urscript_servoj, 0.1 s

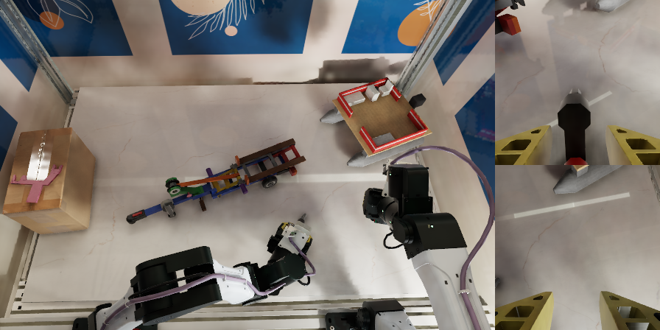R joints 2 56 54 -54 10 11, 254 -324 189, 56 -15 -82, -21 -98 3, 31. L joints -75 128 59 42 -40 -18, 237 -154 27, 80 -49 -35, -52 -85 0, 36. Camera -37 -10 905, 48 -1 -88, -2 -100 0
servoj([0.0386, 0.9841, 0.9509, -0.9366, 0.1807, 0.1895]) # right
rq_move(170) # right
servoj([-1.3061, 2.2297, 1.0250, 0.7279, -0.6944, -0.3087]) # left
rq_move(157) # left

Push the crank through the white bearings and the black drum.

rq_move(171) # right
servoj([-1.2783, 2.2444, 1.0664, 0.7332, -0.6842, -0.3011]) # left
rq_move(154) # left
